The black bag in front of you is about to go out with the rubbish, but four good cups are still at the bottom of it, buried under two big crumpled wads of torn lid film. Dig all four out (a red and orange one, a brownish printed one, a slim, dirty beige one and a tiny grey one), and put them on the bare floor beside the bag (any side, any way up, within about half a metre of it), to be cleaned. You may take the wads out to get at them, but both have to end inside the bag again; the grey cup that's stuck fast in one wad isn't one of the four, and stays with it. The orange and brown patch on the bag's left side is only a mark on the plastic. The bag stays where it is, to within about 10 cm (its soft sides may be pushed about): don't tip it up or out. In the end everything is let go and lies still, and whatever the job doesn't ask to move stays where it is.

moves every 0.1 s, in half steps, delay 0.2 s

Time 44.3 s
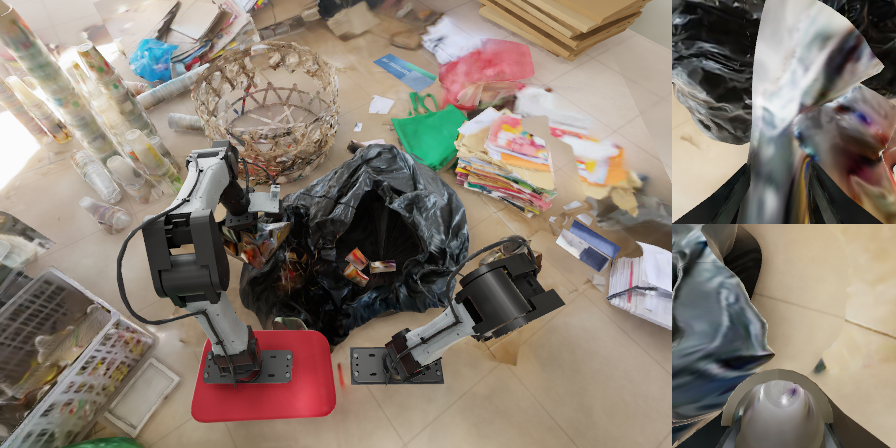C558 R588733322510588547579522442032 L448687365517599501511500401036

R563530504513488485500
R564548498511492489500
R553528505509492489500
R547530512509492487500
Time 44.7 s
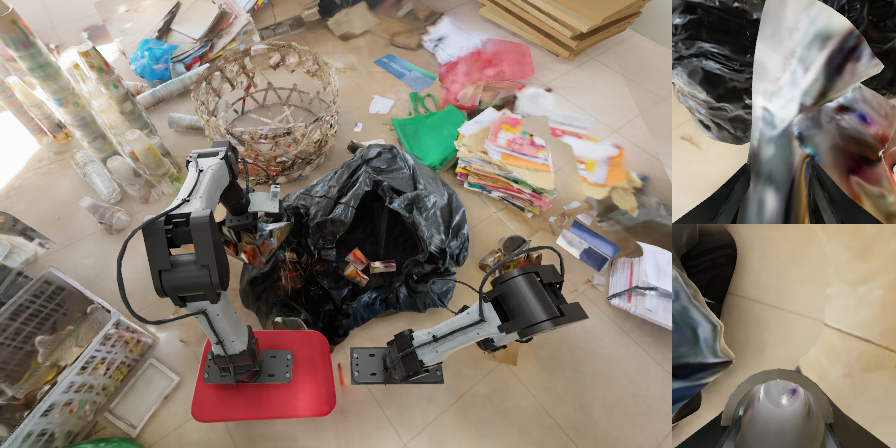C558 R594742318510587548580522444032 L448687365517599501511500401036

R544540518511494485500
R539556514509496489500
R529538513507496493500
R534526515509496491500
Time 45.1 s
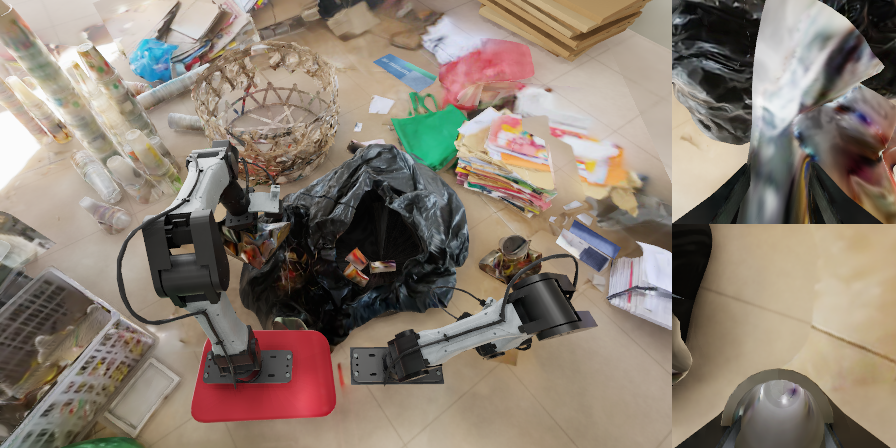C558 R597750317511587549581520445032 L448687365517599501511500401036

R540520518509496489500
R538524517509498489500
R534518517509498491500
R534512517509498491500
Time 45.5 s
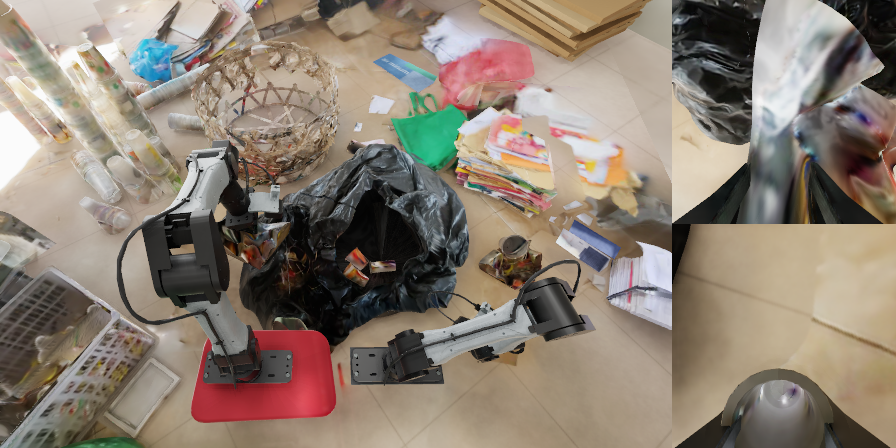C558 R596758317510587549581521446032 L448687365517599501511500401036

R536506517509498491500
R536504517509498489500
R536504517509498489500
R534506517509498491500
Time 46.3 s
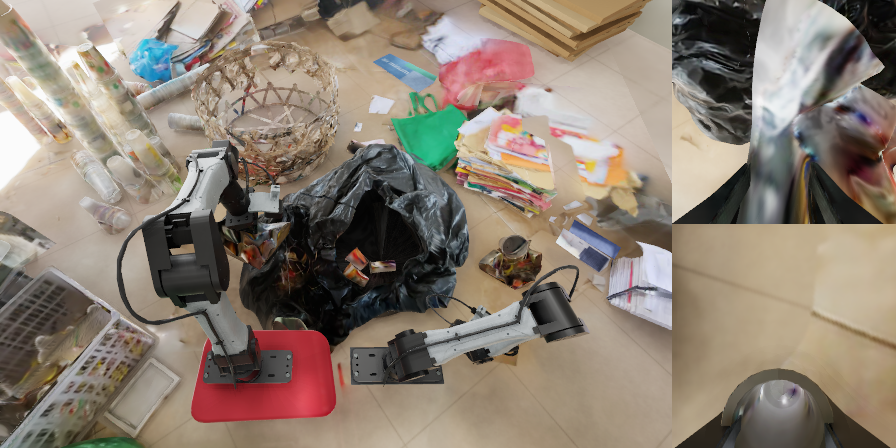C558 R596765317511586549581521446044 L448687365517599501511500401036

R534490515507498491500
R534490517507498491500
R532490515507498491500
R525490514505498493500
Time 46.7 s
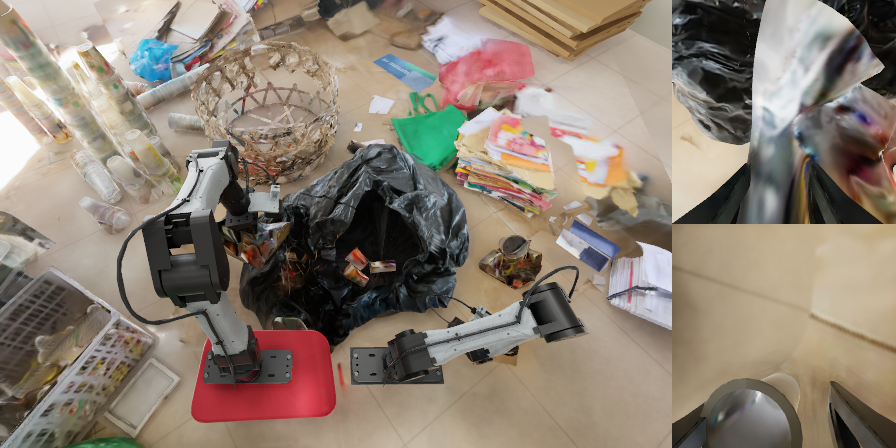C558 R597766317511586549581521446057 L448687365517599501511500401036

R515492511506498495500
R511492507
R509494505
R508494503
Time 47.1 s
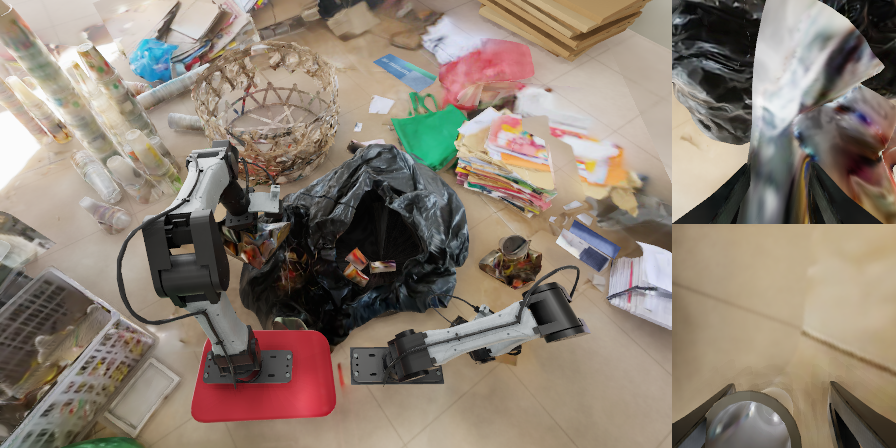C558 R599765319512585551582520447057 L448687365517599501511500401036

R508496501
R506496499
R506496499
R506496499
R506496499
R506496499
R504496500
R504496500
R504496500
R504498500
hold
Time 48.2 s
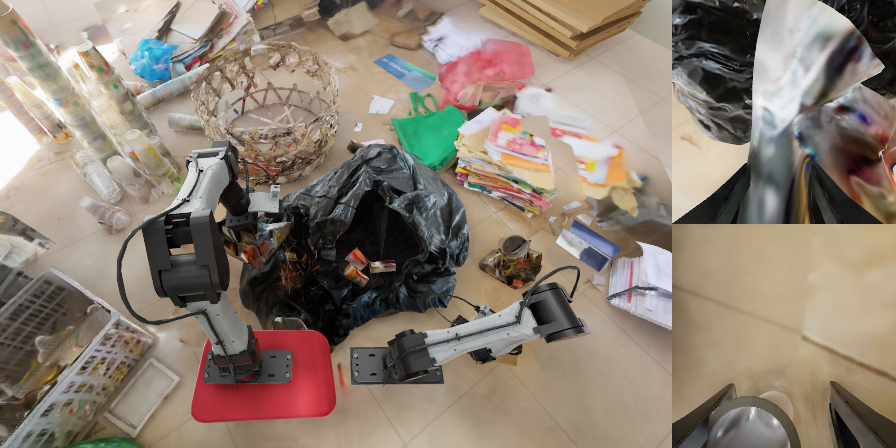C558 R600765319513584552583520447057 L448687365517599501511500401036

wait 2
R495462484
R491422471
R490384475
R485370491500496500500
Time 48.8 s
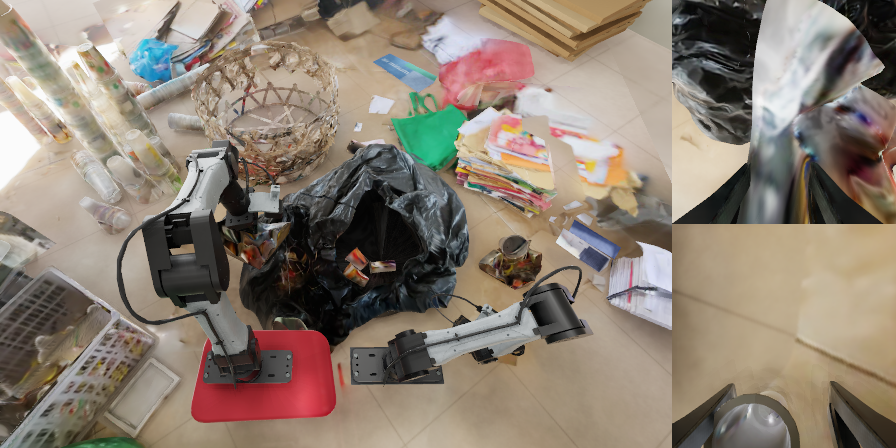C558 R601761318514584552582519447057 L448687365517599501511500401036

R467378515498480496500
R452390528495468492500
R435424540493456491500
R426450543489450491500
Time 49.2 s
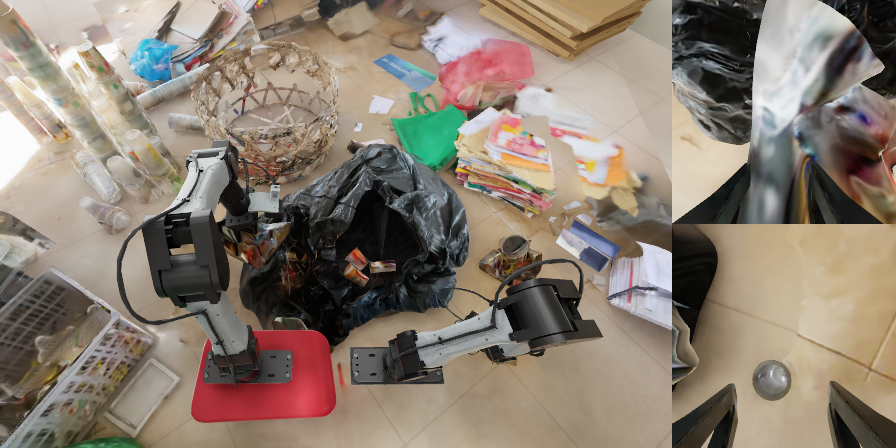C558 R601738316514584552584517449057 L448687365517599501511500401036

R421472539487448493500
R421478535485450491500
R425480533483450490506
R425480531483450490506
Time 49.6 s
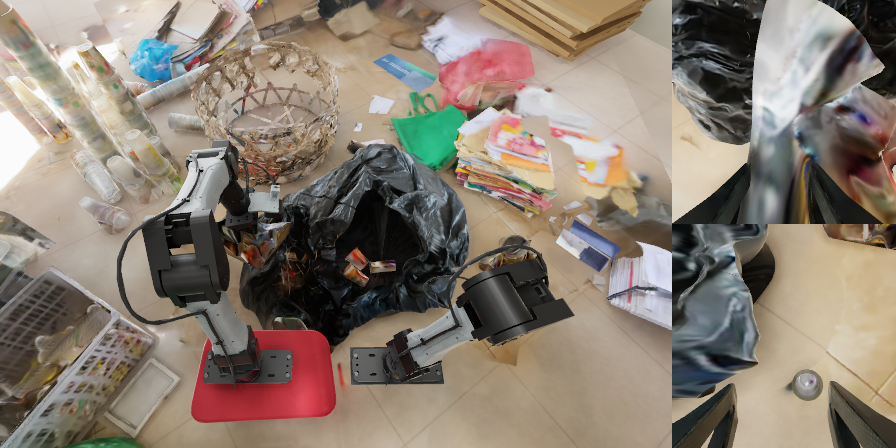C558 R592726324506585553596510472057 L448687365517599501511500401036

R427482531483450490500
R426486529483452490500
R426490529483452488500
R430494528483452486500
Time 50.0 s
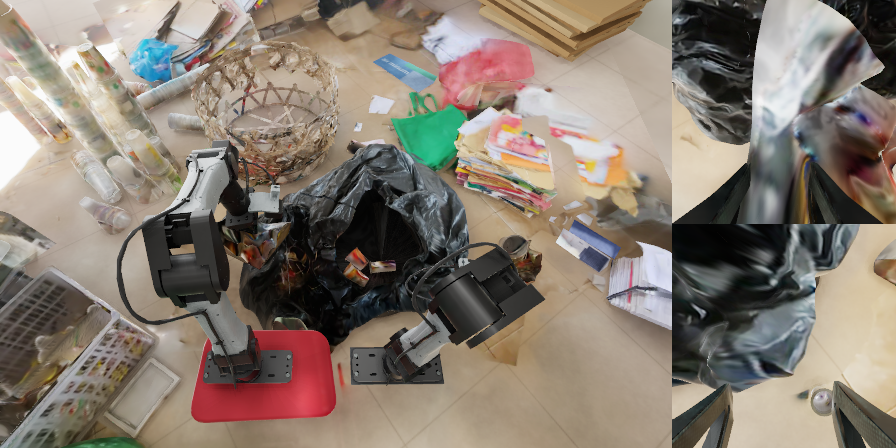C558 R581720332498587550600502500063 L448687365517599501511500401036

R430498528482452484500
R432502530484454483500
R437504534486454481500
R437506536488456479500
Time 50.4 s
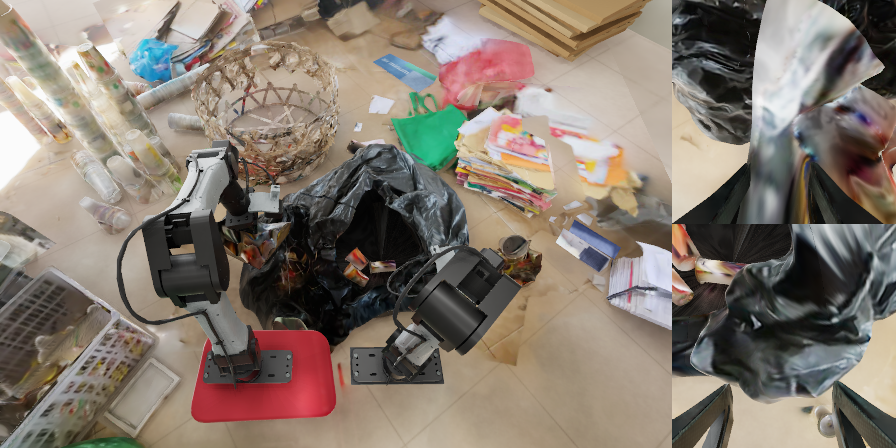C558 R568717340491590543595494532063 L448687365517599501511500401036

R439510538488456477500
R442514542490456477500
R444516545492458475500
R442524544490458475500
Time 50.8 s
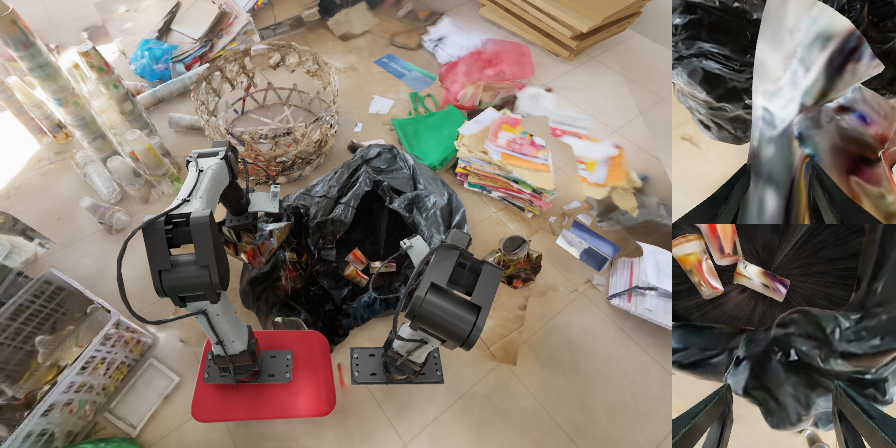C558 R557717346489592538583488554063 L448687365517599501511500401036

R441528540490458475500
R444530541490458475500
R452536543490456475500
R458542542489456473500
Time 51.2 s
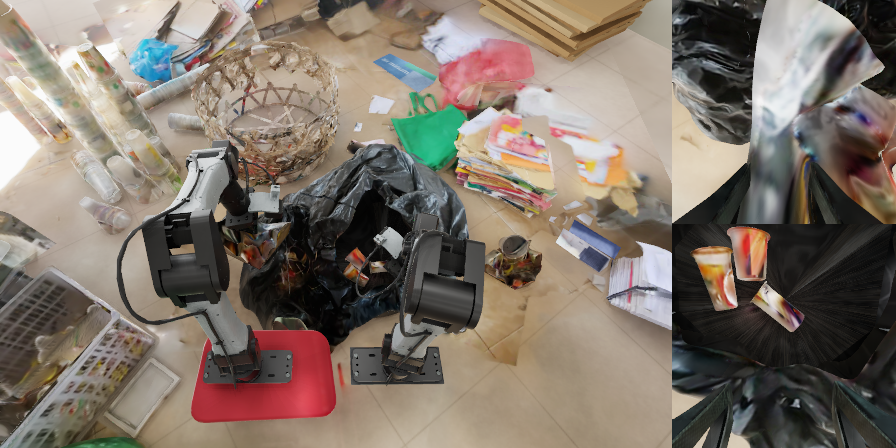C558 R546719354489593534565480574063 L448687365517599501511500401036

R473554539489454473500
R483562536489452473500
R499572530487454473500
R506572524488458475500
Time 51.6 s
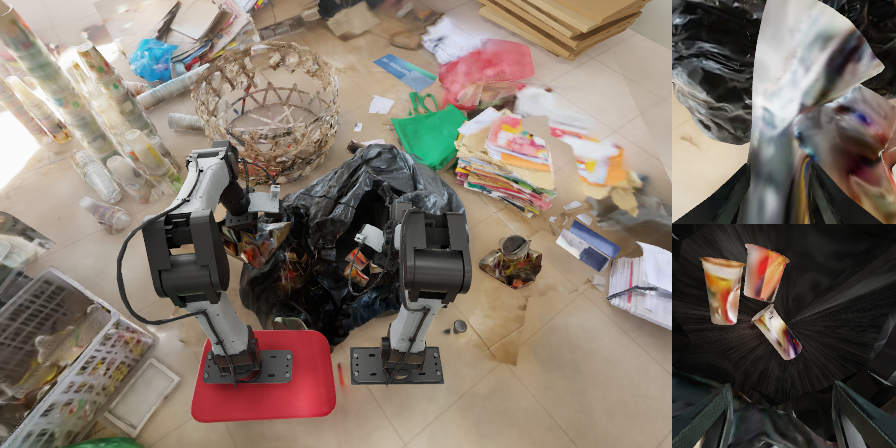C558 R538724362491595530543477587063 L448687365517599501511500401036

R510566517488462479500
R507546507490474483500
R506542503491478487500
R506542503491480487500
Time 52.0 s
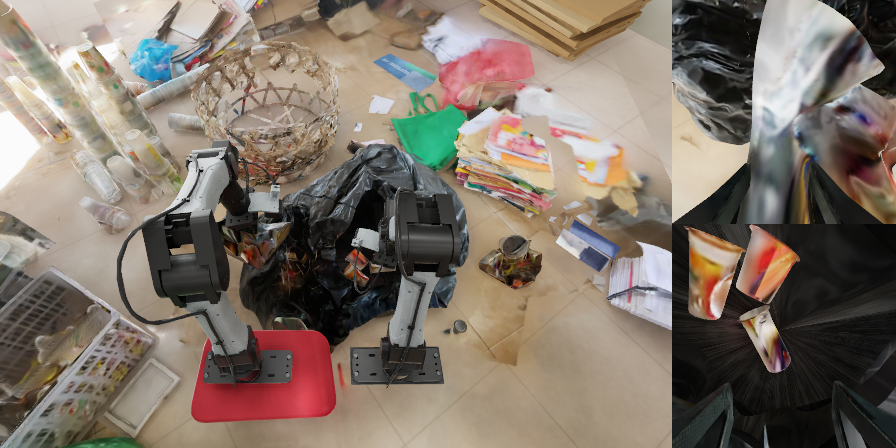C558 R539732368494597525523477595063 L448687365517599501511500401036

R506546503491482487500
R508544499491484489500
R506540499491486489500
R506538497491488489500
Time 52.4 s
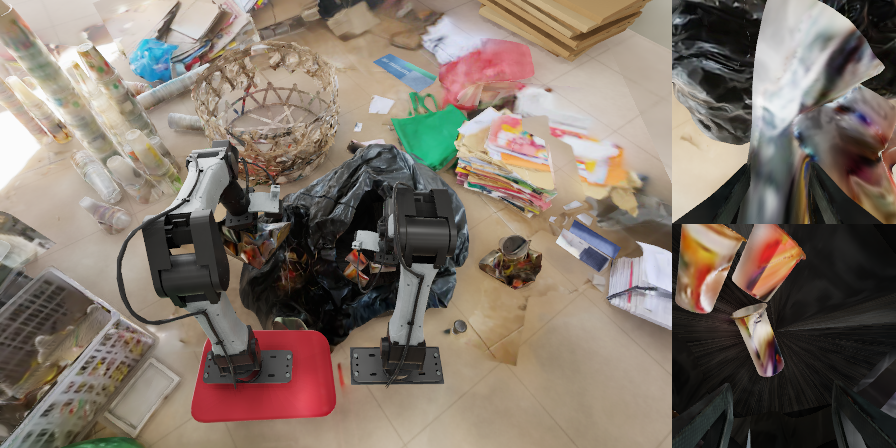C558 R539736370495597523513478597063 L448687365517599501511500401036

R508538497491488489500
R508538495491488491500
R505534493491490491500
R505530491491494493500
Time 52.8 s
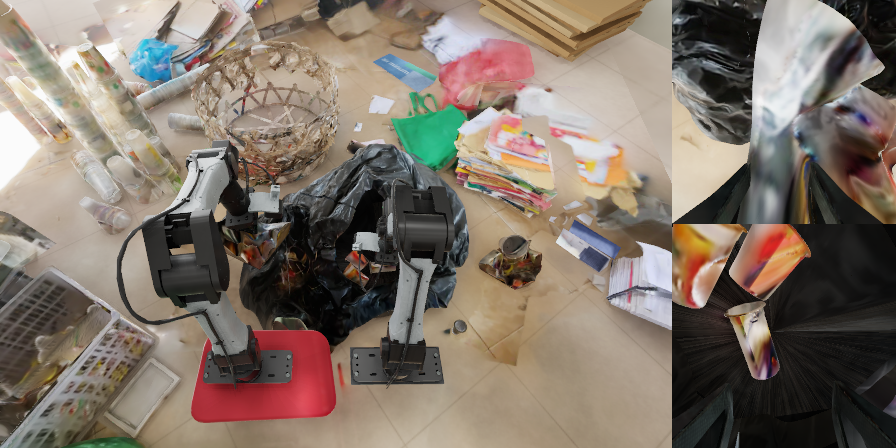C558 R540738371496597522506478597063 L448687365517599501511500401036

R503526490493498493500
R503526490493500495500
R505526488491500495500
R503526484491500495500
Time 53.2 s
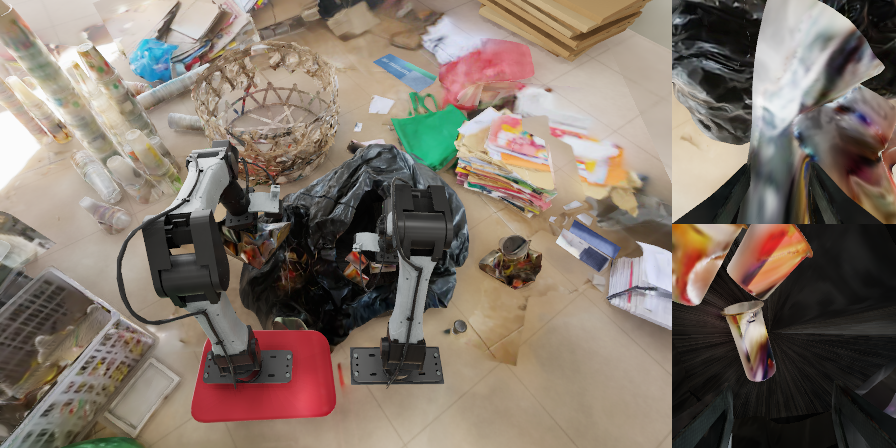C558 R540739372497597522503478597063 L448687365517599501511500401036

R503520486493500495500
R501510492
R498506496
R498504498
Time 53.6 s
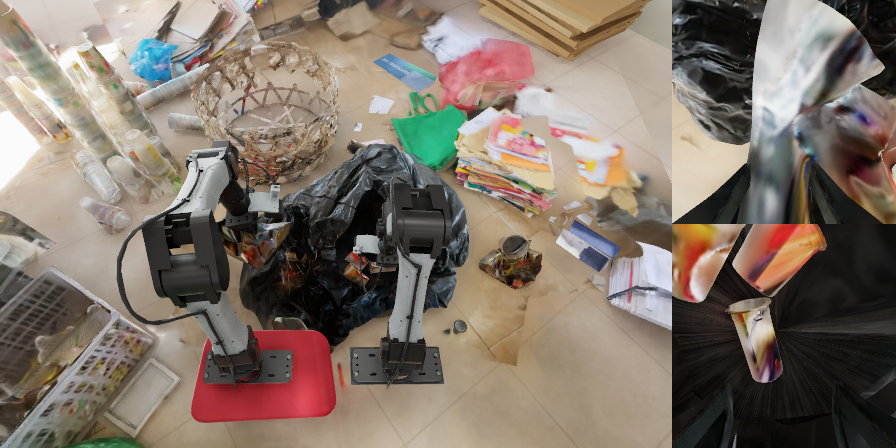C558 R541742371499598519503481598063 L448687365517599502511500401036

hold
hold
hold
hold
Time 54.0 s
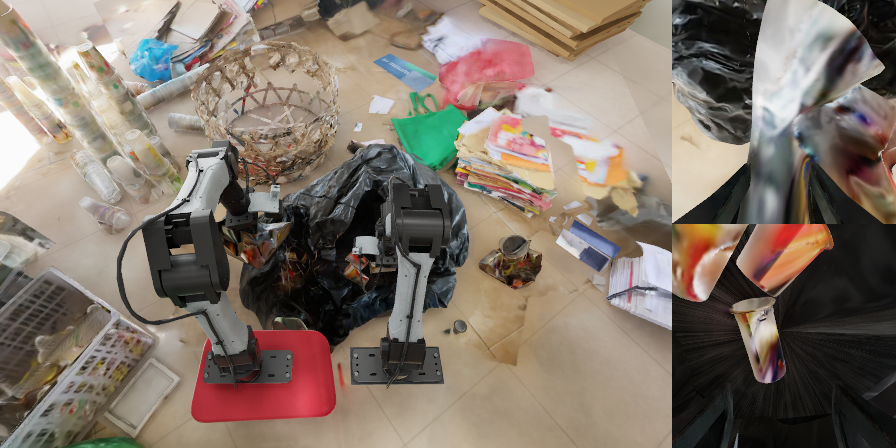C558 R541742370500598519502481598063 L448687365517599501511500401036

R502522500491494493500
R504544498483490486500
R507560493476484478500
R511564487474482476500
R515560491478484478500
R517552492482488482500
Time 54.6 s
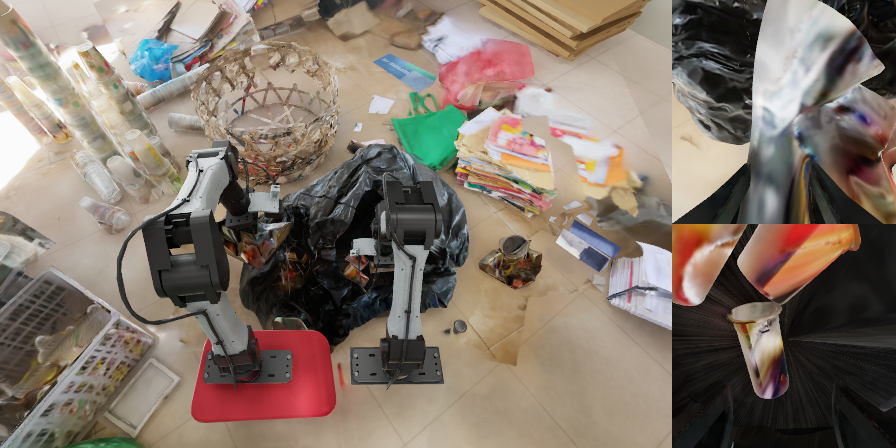C558 R540751371506599509496492600063 L448687365517599501511500401036

R515544493487490485500
R511528493491492489500
R509522493493494493500
R507520493495496494500
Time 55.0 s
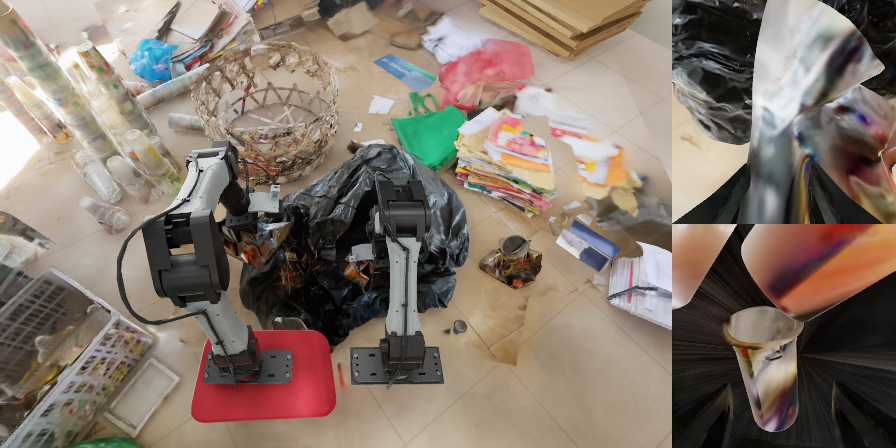C558 R542759371513599503491498600063 L448687365517599502511500401036

R507520493496496496500
R507520491
R508518495
R508518499
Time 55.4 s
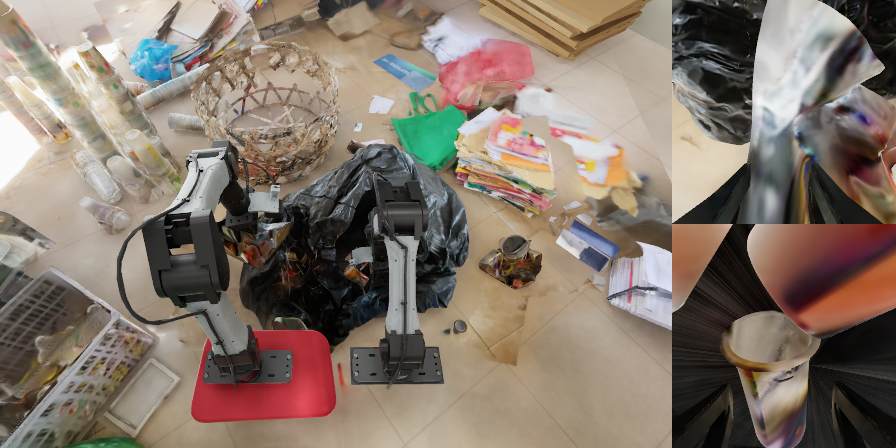C558 R542763370515599500489501599063 L448687365517599502511500401036

R508518499
R508512499
R508506497498500500495
R508502499500500500495
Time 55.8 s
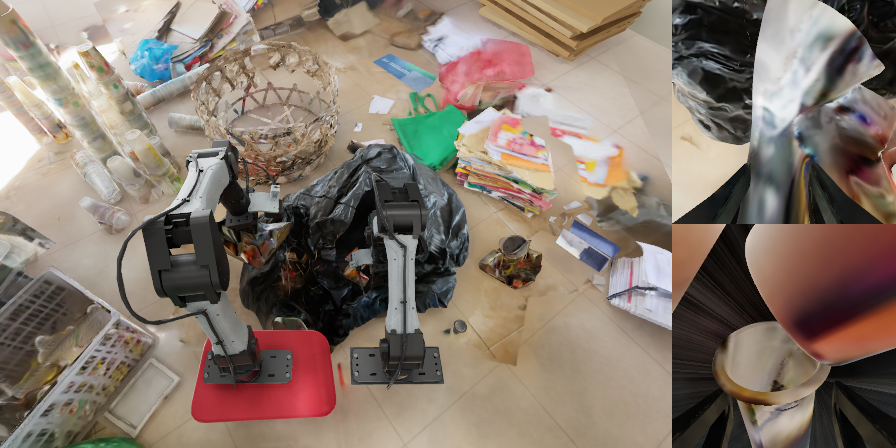C558 R542766370515599500489502599063 L448687365517599502511500401036

R506500499500500500493
R506502497500500500493
R506502495498500500493
R504502496498498500493
